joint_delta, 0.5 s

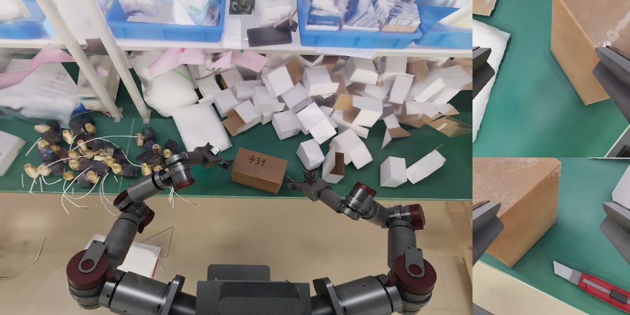R joints 153 -56 -118 -119 49 107 40, 454 -211 165, 64 30 -71, 43 -90 1, 71. L joints 25 83 -43 -83 -40 83 -24, 538 91 160, 43 -44 -79, -71 -70 0, 72. Camera 13 55 1274, 42 -1 -91, 2 -100 2

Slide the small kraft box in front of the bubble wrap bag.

R439479509526446459463479 L524505511515518466506479
